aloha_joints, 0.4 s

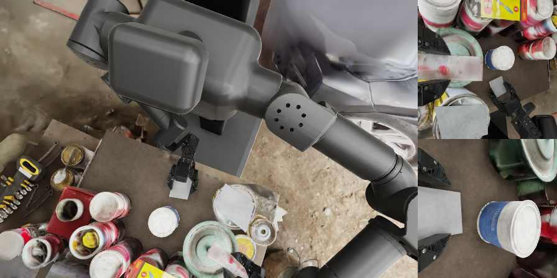R joints 4 -19 64 -99 -36 15 -56, 272 29 24, 71 12 -70, 20 -98 4, 82. L joints -56 79 -63 -104 23 9 -74, 390 297 294, -7 -51 -85, -99 12 0, 45. Camera 226 147 1069, -20 -9 -97, -42 91 0
[-0.977, 1.379, -1.100, -1.822, 0.404, 0.165, -1.286, 0.42, 0.065, -0.327, 1.122, -1.722, -0.624, 0.261, -0.981, 0.76]

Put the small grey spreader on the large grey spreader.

[-0.977, 1.379, -1.100, -1.822, 0.404, 0.165, -1.286, 0.25, 0.067, -0.358, 1.117, -1.844, -0.644, 0.326, -1.026, 0.61]
